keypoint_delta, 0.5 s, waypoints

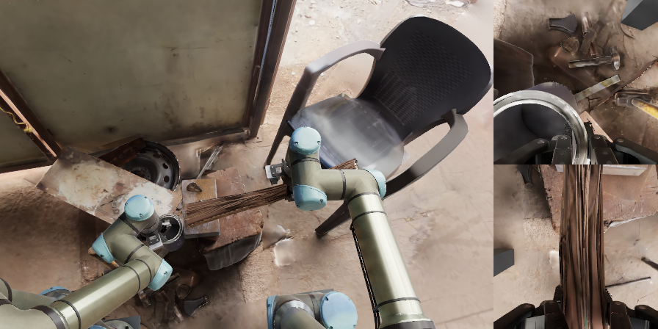R 224 938 410, 6 100 1, -14 0 99, 43. L -228 1166 308, 0 100 0, -90 0 -43, 15. Camera 1188, 8 88 47, 100 -9 0

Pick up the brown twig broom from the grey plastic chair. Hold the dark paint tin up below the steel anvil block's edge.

R579443548495501538506501460 L499500500515500507488500493
